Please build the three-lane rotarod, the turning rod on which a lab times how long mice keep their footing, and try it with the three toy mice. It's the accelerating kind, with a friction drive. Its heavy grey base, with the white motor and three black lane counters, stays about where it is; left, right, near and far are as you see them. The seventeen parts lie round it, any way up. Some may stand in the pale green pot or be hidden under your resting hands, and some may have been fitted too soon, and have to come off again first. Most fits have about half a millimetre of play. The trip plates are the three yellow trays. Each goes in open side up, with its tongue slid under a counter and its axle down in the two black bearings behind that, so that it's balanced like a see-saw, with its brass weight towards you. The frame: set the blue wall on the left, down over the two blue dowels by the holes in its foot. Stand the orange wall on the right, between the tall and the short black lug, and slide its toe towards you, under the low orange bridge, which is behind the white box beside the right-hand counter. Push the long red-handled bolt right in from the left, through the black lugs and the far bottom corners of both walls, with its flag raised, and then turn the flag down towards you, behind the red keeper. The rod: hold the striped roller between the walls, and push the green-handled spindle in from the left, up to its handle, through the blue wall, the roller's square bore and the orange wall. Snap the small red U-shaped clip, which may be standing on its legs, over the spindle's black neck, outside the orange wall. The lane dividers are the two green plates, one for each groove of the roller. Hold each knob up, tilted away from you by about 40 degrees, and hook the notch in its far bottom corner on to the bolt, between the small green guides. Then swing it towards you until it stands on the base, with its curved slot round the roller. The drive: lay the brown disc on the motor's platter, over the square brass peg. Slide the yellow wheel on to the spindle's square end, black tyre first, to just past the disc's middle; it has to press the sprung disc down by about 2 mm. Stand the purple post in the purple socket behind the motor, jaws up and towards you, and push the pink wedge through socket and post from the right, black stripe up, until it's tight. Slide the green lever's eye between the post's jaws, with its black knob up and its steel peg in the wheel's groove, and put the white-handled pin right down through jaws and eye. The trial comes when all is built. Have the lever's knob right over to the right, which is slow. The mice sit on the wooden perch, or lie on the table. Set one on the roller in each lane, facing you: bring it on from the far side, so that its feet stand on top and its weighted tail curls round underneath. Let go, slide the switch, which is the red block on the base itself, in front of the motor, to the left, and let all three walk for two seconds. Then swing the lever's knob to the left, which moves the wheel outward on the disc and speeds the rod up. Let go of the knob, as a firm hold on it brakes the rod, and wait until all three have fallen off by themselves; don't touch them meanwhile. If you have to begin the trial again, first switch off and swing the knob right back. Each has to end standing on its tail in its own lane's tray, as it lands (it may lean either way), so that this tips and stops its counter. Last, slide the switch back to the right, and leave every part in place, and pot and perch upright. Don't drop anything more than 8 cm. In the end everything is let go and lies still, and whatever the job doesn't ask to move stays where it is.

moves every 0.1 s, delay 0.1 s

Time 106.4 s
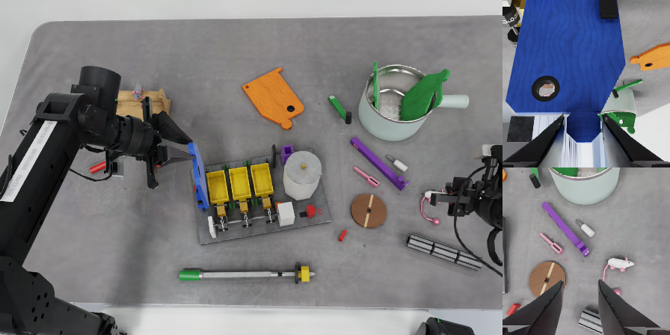C565 R584664315490580560599512500026 L467667334570570512483500598026

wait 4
L500503500
L500505500
L500507501
L501507502
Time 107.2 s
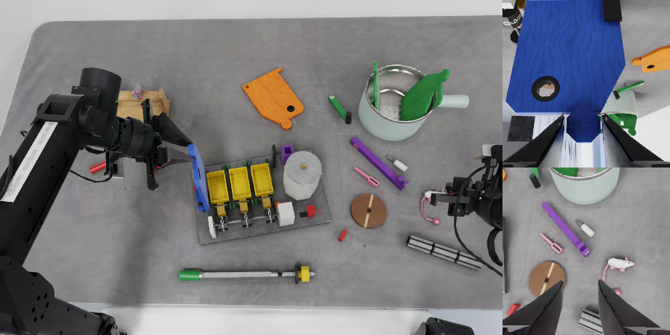C565 R584664315490580560599512500026 L467668333570570511483501598026

L501507503
L501507503
L501506503
L501504503
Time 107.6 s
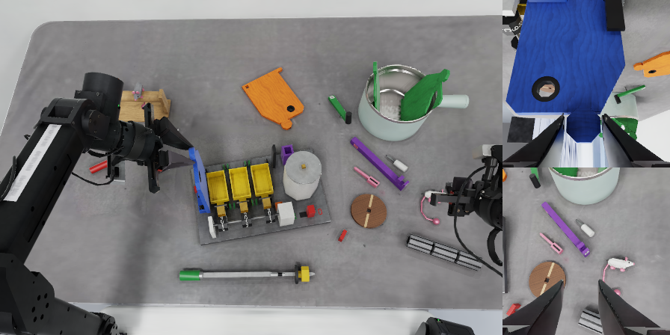C565 R584664315490580560599512500026 L467671333570571511483502598026

L501503503
L501503503
L501503503
L501503503
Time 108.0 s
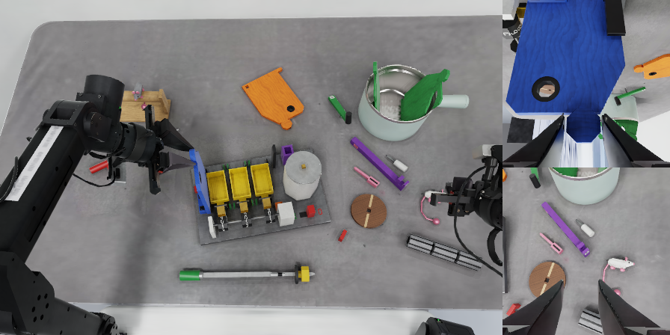C565 R584664315490580560599512500026 L467672333570571511482502598026

L501503504
L501504504
L501507504
L501509504
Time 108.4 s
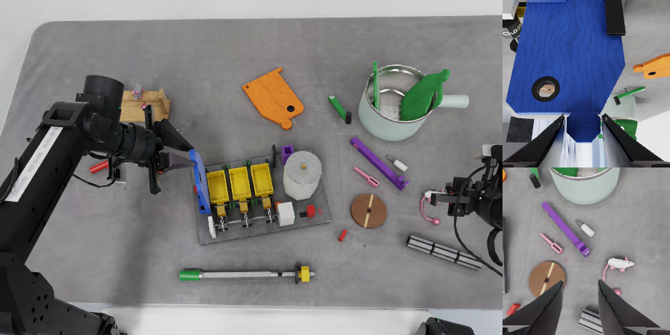C565 R584664315490580560599512500026 L467672333570570512482502598026

L501511503
L500513503
L498516503501500503490
L497518503501500504490
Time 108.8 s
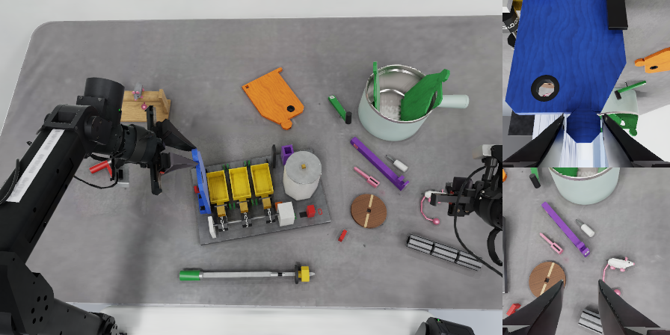C565 R584664315490580560599512500026 L468672333573567512483501598026

L500500500500500500490
L500500500500500500490
hold
hold
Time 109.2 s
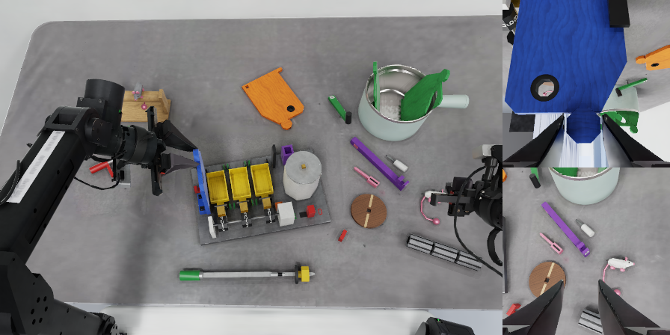C565 R584664315490580560599512500026 L469672333574566512483501599026

L500502501
L500500501
L500497501
L499496501
L498496502501500499490
L497496504502500498490
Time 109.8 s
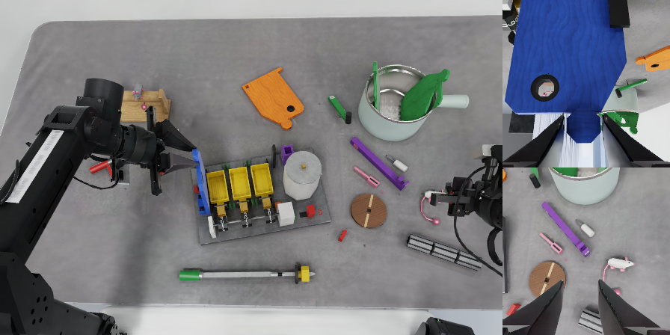C565 R584664315490580560599512500026 L468671333574566512483502598026

L497496505503500497490
L498497504503500498490
L500498504
L501498504
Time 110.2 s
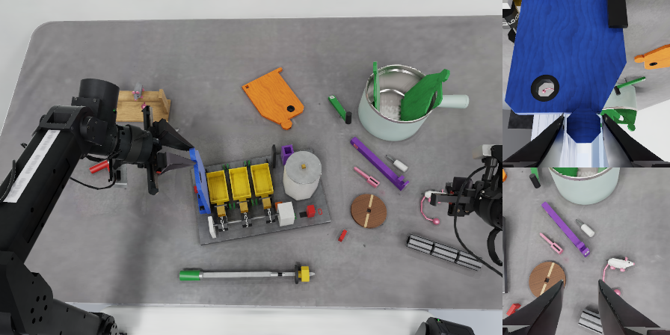C565 R584664315490580560599512500026 L467671333575565512482502598026

L500498504
L500498504
L501498502
L501498501
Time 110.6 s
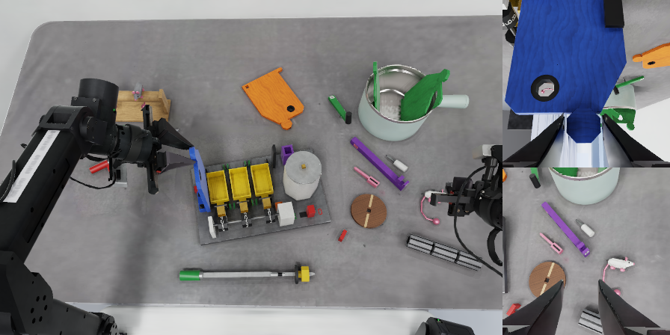C565 R584664315490580560599512500026 L467671334575565513482501598026

L501498501
L501498500
L501498499
L501499499
L501498500
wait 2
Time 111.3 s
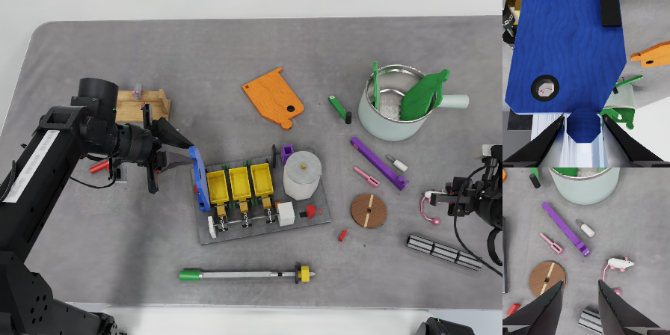C565 R584664315490580560599512500026 L467671334575564514482500598026

hold
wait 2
L501501499499500501490
L501503499499500502490
L501503500
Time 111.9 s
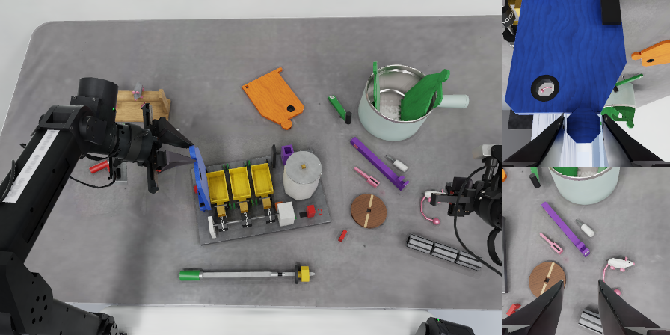C565 R584664315490580560599512500026 L467670334575564513482500598026

L500503500
L499503500
L499504500
L499504500
L499505500
L499505500
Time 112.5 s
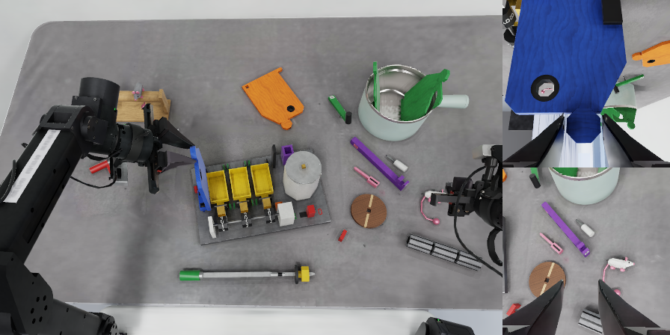C565 R584664315490580560599512500026 L467671334575565513483500598026

L499506500
L499505500
L498505500
L499505501
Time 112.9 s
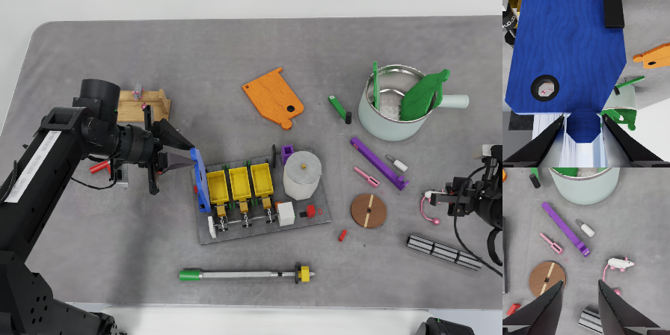C565 R584664315490580560599512500026 L467672334575565513483501598026

L500504502
L500504502
L501505502
L500508502
L500510502
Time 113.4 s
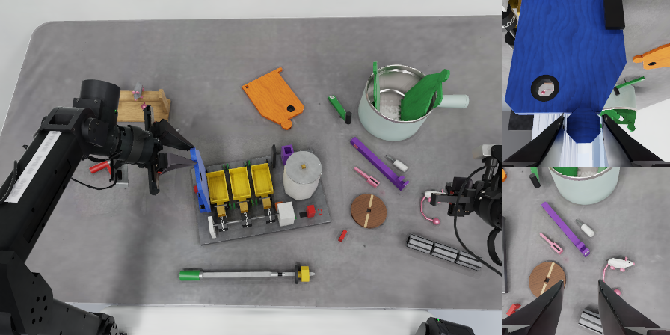C565 R584664315490580560599512500026 L467672334575565513482501598026

L499513502
L498515502
L498513500
L499512500
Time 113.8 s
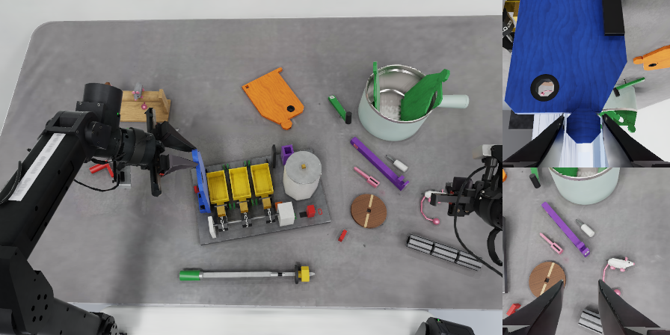C565 R584664315490580560599512500026 L468674334576564513483500598026

L499509500
L499507500
L499506500
L499505501
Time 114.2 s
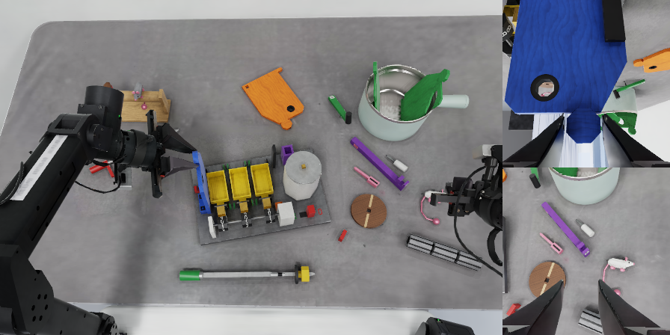C565 R584664315490580560599512500026 L468676334576564513483500598026

L499505501
L499505500
L498504500
L499504500
L499503500
L499503500
L499503500
L499503500
L499503500
R500500500500500500531 L500502500
R500500500500500500531 L501501500500500500490
R500500500500500500519 L500501500500500500515
L500501500500500500515
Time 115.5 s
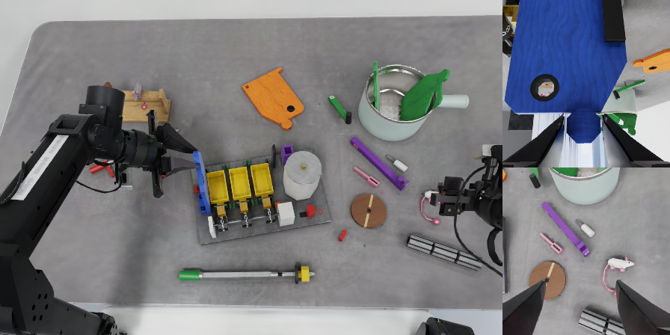C565 R584664315490580560599512500055 L468676334575564513483500598026

L500501500500500500513
L502496500
L502495500
L502495500
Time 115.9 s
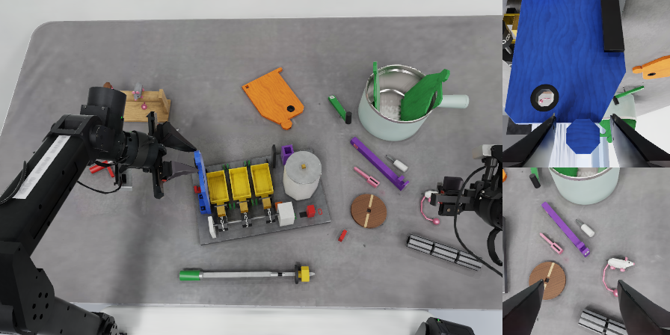C565 R584664315490580560599512500056 L467678334574566513482500598040

L501496500
R500504515499498499500 L495492499
R499508529499495498500 L490489498
R500507527500496498500 L490491497
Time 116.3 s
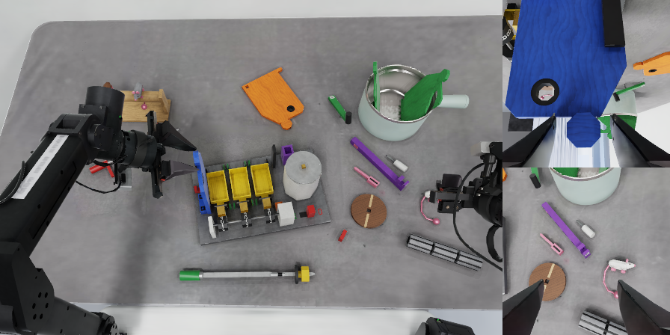C565 R584665318489581558599512502056 L467676334575565513482500598040

R495507526500496498500 L491492497
R489509529500495497500 L491492497
R486513532500494497500 L490491497
R484513531500495497500 L490492496502504503500
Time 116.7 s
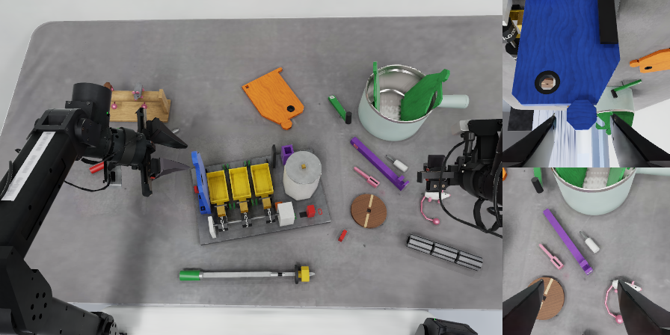C565 R581670329487582556599510509056 L463673334575565514482500598040

R482513531500495498500 L490492496505507506500
R482513529499495498500 L490494496507508509500
R480513528499495498500 L489497496507509510500
R478513528500495497500 L488498496507509510500
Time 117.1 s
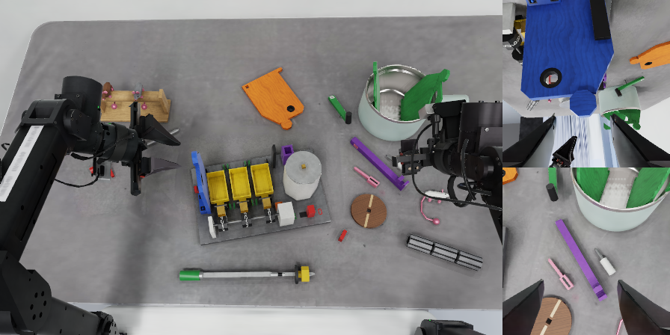C565 R573675339484583553598508517056 L460669333572568513491492599040

R478514527500496498500 L488498496507509509500
R478515527499496498500 L487498495507509509500
R477515526499495498500 L487498495507509510500
R476515525499495498500 L487498495507509510500
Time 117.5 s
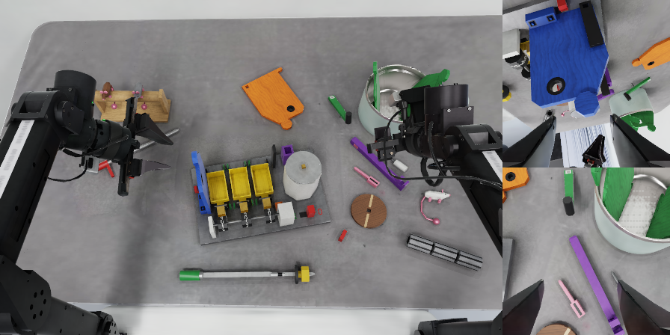C565 R564681349482585550597506524056 L456668332566574512503482598040

R475515523499495497500 L488498495508509510500
R474516523499495497500 L487497495508509510500
R475516522499495498500 L487497496508509510500
R474516521498495498500 L487498495508509510500
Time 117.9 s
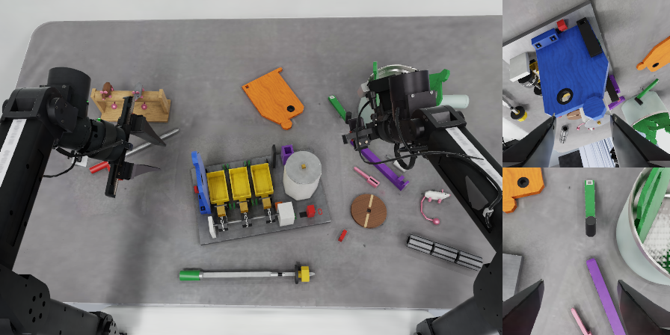C565 R554687358481586547595504532056 L452667331559580512517474595040

R473516521498495498500 L487498495508509510500
R473517519498495497500 L487497495508509509500
R472518517498495497500 L486498495508509509500
R470519516498495497500 L486499495509509510500
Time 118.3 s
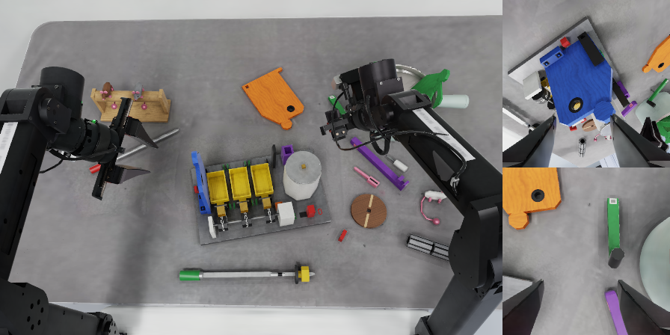C565 R544692366479587545593503538056 L448666329552584514530467590040

R471519514498495497500 L487499495508509510500
R471519512497495497500 L487500495508509510500
R469519510497495497500 L486500495508509510500
R470519508497495497500 L486500495508509510500
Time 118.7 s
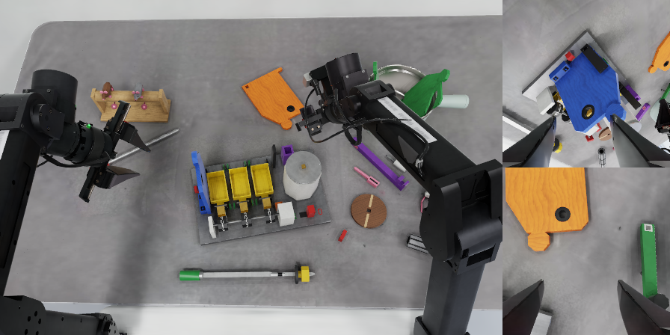C565 R532697372478588542590501544056 L445665327545588517543462582040

R468518501497494497500 L484500495510511511500
R468516495497494497500 L483501494511513513500
R480512494497497497500 L482500494513514514500
R493508497 L482500494513514514500
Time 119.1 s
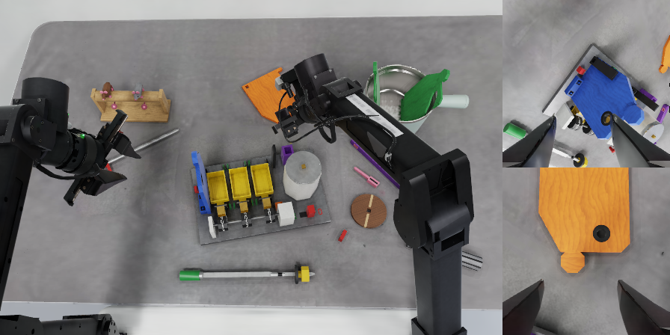C565 R519702373477590538586500552056 L440665325537590522559459570040

R501506499 L481500495513513514500
R505506501 L481501495513513515500
R504507500 L481501495513514515500
R503507499 L481500495513514514500
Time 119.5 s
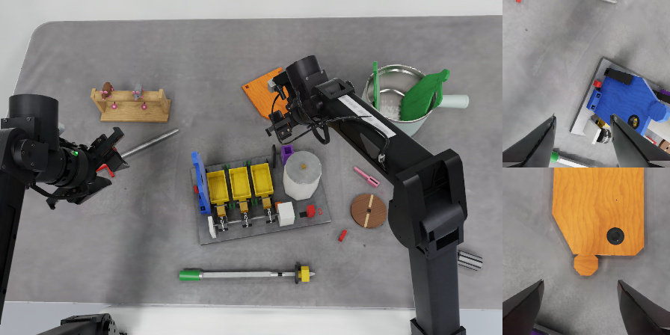C565 R517702372477590537585500553056 L434666322527591530575460552040

R502505499 L482500496513514514500
R501503499 L482499496513514514500
R501502500 L482499496514514515500
L482499496514514515500
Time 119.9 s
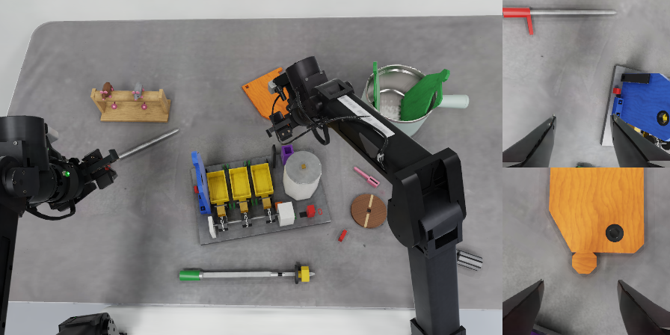C565 R518703372478590537585500552056 L428666319519590540588467533040

L488498499509509510500
L489497500508508509500
L489498499508509509500
L489497498509509509500
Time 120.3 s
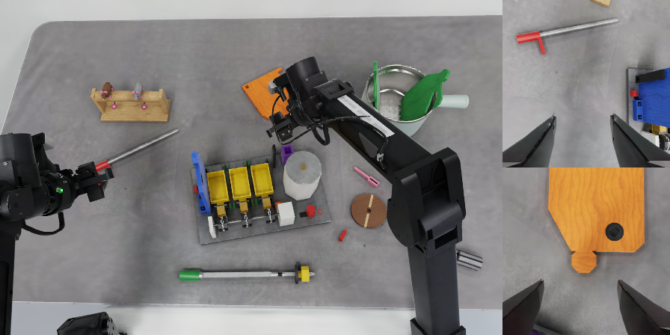C565 R518704372478591536585500552056 L423667317514587548595475518040

L494497500507506506500
L495496501506505505500
L494497501506506505500
L492497500507507506500
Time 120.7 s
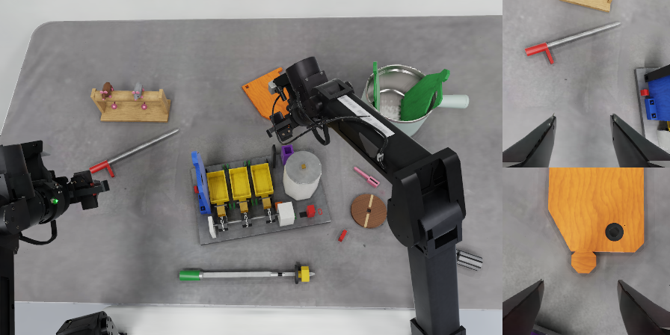C565 R518704372478591536585500552056 L421666316511584552598481510040

L492496499508507507500
L495496500506506505500
L498496502504503503500
L499497503502502501500
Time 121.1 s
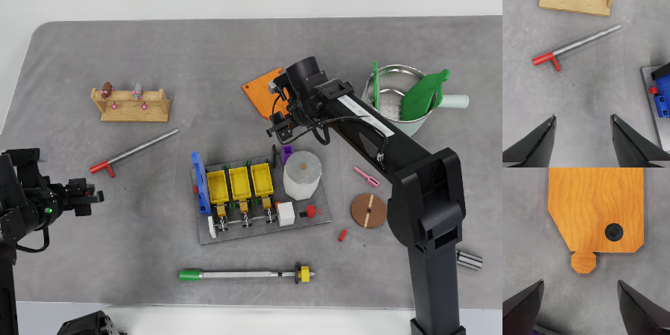C565 R518703372478591536585500552056 L418666315510582557599487502040

L499498502
L500498502
L500497502
L500498502
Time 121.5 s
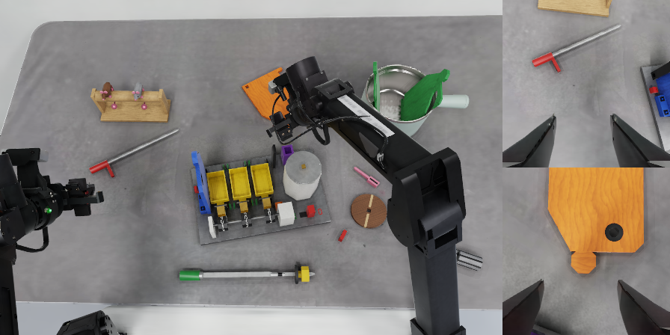C565 R518703372478591536585500552056 L418666316510582557599487501040

L500498501
hold
hold
hold
R499509503500500500484
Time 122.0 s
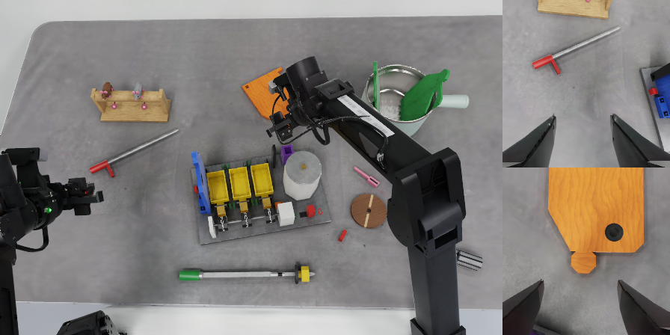C565 R518703372478591536585500552056 L418666316510581557599487500040

R498516506500500500484
R498514506501500500490
R497510505
R496508506
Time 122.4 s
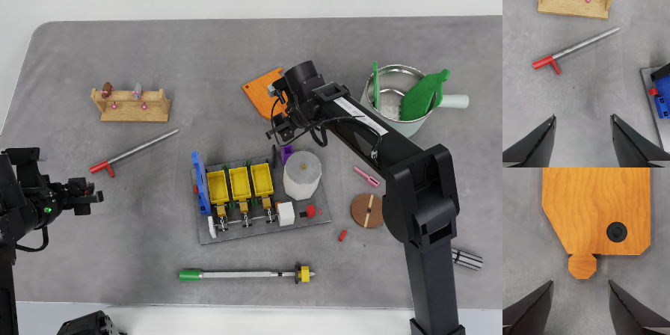C565 R517708374479591536586500552041 L418665316510581558599487500040

R497511504
R498507503
R497504504
R497505504
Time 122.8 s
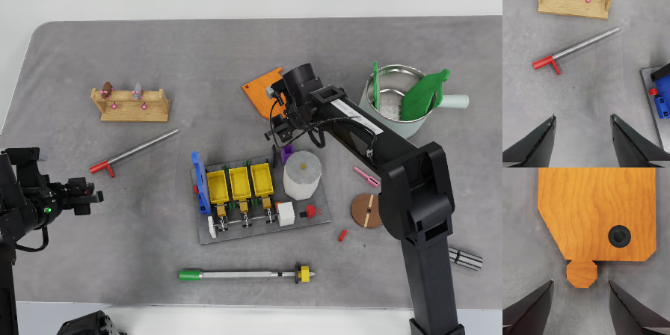C565 R517711375479591536586499552041 L418665316510581558599487500040

R498505503
R498503503
R497503503
R498503503
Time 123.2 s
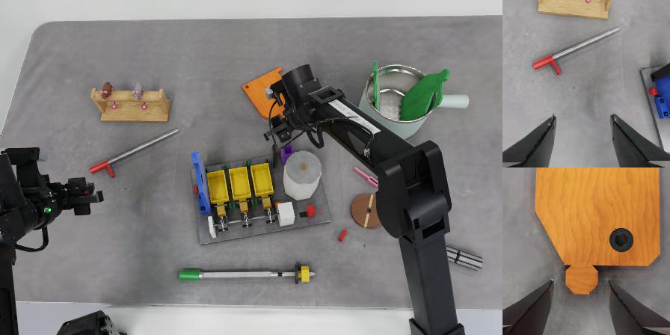C565 R516713375479591536586499552041 L418665316510581558599487500040

R498503502
R498501502
R498499502
R498499502501500500460
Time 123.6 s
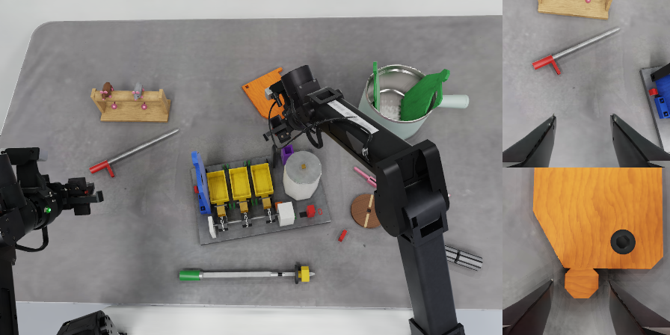C565 R516714376479591536586499552041 L418665316510581558599487500040

R499499501500500500460
R499500500500500500474
R499500499500500500476
R500500500500500500476
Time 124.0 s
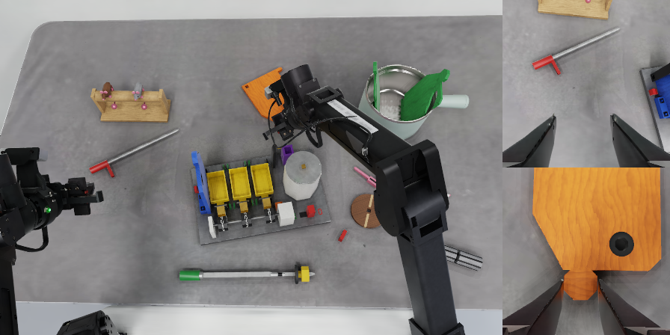C565 R516714376479591537586499552026 L418665316510581558599487500040

R500500500500500500476
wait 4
R500490500
R500480499
R491472501501500508490
R481465503502501517490
R473460504502500524490
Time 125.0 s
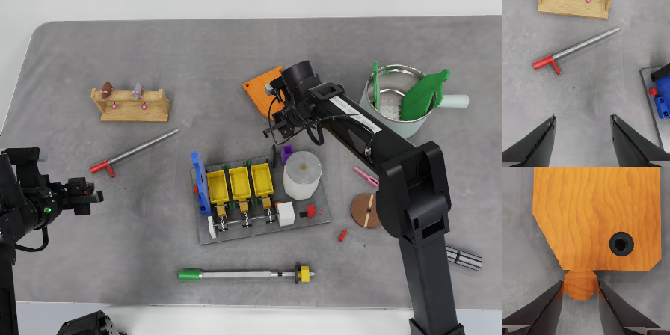C565 R515710376476590536586503551026 L418665316510581558599487500040

R472460503501500525490
R475459501500500524490
R475457499500499524490
R476453496500498525490
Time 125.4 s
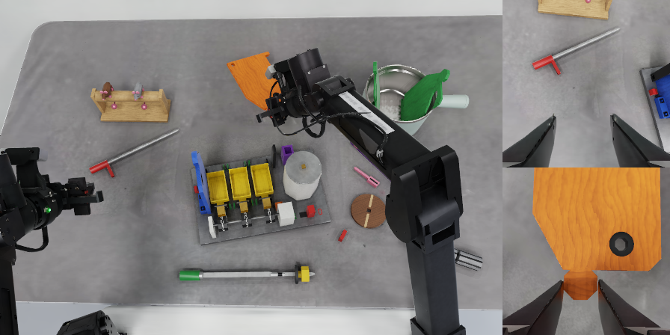C565 R506698376452580536582527550026 L418665316510581558599487500040

R478450495499497525490
R481448493497497524490
R482447490496496524490
R485445487494495523490
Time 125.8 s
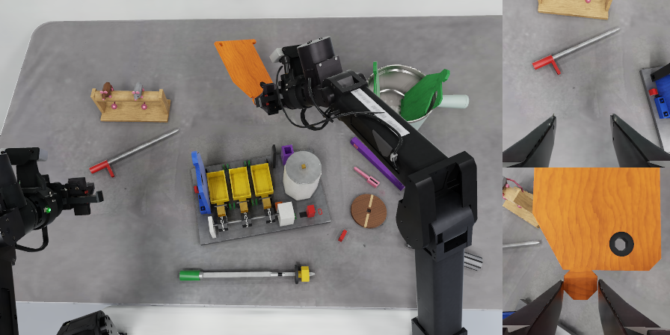C565 R499683374431565532571551549026 L418665316510581558599487500040

R486443484493495523490
R490446482490495521490
R493446480489496520490
R496450479486496517490
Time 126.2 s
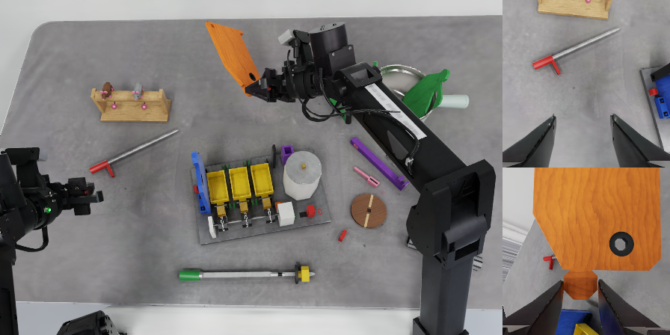C565 R495667368415549522553573543026 L418665316510581558599487500040

R498453479484497515490
R500459480482497512490
R502463480480498511490
R503466482479499509490
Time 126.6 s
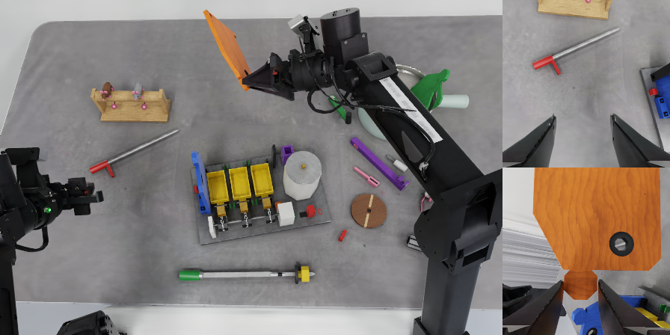C565 R494654362408538512539588526026 L418665316510581558599487500040

R503469484479500507490
R503472486479501505490
R503475487479501504490
R502478489478501503490
